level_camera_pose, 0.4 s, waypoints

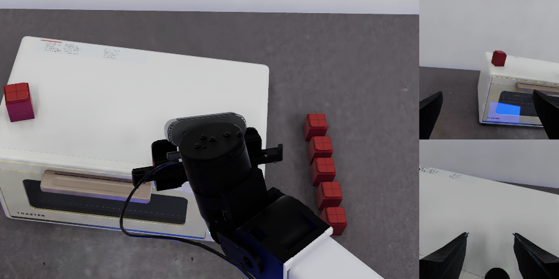R 38 659 446, -20 47 86, 97 0 23, 48. L -284 648 230, 18 4 98, 97 -20 -17, 93. Camera 921, 7 83 56, 100 -9 0
R509665362480547586597500523048 L429662308518504598597480483093

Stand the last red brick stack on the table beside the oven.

R468663367473539588595500530048
